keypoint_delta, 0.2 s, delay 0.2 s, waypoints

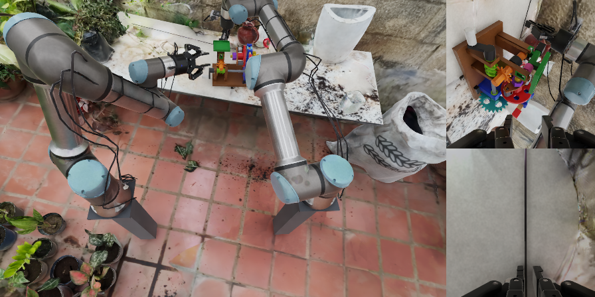R 30 918 1196, -6 100 6, 26 -4 96, 15. L -55 726 842, 76 30 58, -9 -83 54, 40. Camera 944, 2 87 50, 100 -2 0

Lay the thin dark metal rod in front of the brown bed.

R499505499498500496501500504 L500500500
